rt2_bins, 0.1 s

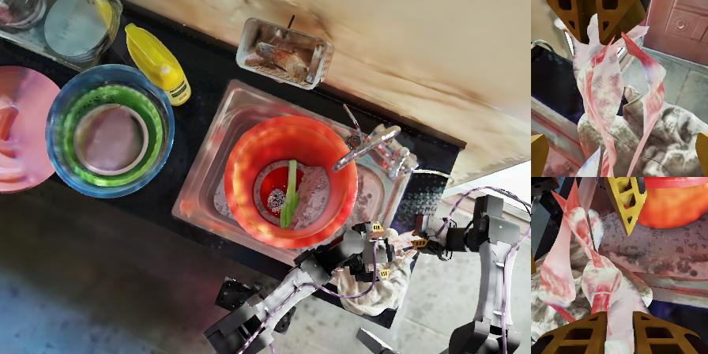R 323 -69 335, -25 69 -68, 97 18 -18, 11. L 264 -6 313, 42 -75 -50, -86 -50 4, 92. Camera 141 263 1675, 13 5 -99, 40 -92 0

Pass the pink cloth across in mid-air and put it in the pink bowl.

0 128 128 128 128 128 128 255 129 125 126 128 128 128 0
